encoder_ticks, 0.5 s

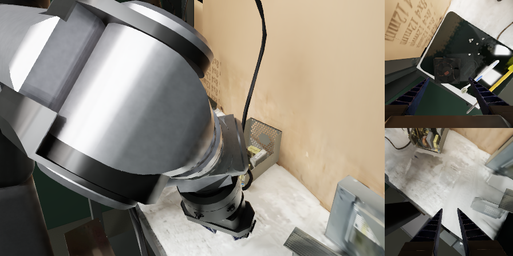R joints -69 -98 101 -129 -53 24 -61, 297 -279 107, 35 31 -88, 65 -76 0, 38. L joints -60 78 -66 -76 102 60 133, 431 375 119, 15 -20 -97, -80 -60 0, 102. Camera 9 -743 716, 35 74 -57, 90 -43 0
1258,930,3199,576,1446,2318,1350,38,1367,2930,1293,1188,3203,2725,3563,102

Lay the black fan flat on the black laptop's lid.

1258,930,3199,576,1446,2318,1350,38,1341,3084,1316,935,3207,2750,3429,103
